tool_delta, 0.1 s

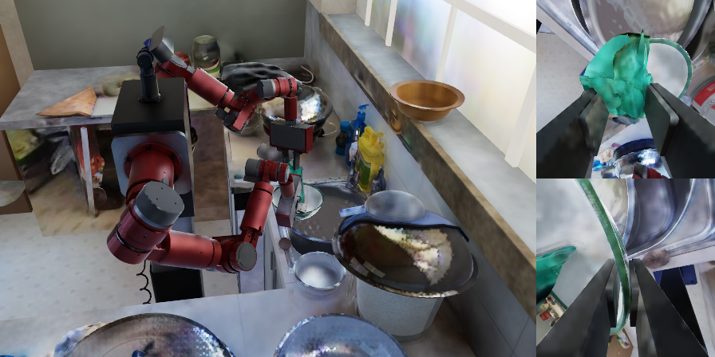R 80 996 1244, 13 89 43, -26 45 -85, 7. L 80 896 1398, 3 98 -21, 82 -14 -56, 32. Camera 1134, 0 56 83, 100 0 0

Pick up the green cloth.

R500500500500500500493 L496501516500499500468
